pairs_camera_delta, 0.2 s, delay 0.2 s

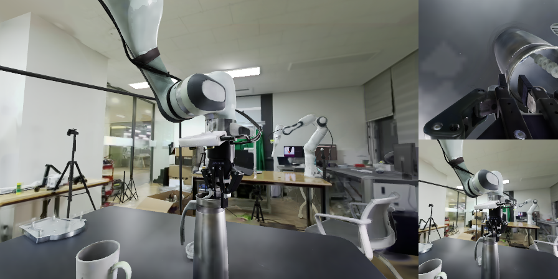R 31 166 452, 0 100 -10, -71 6 70, 16. Camera 352, 0 -100 7

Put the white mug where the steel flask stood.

position x=+2 y=-22 z=+11 rotation rx=+1.1 ry=+0.4 rz=-0.3 grip=+20
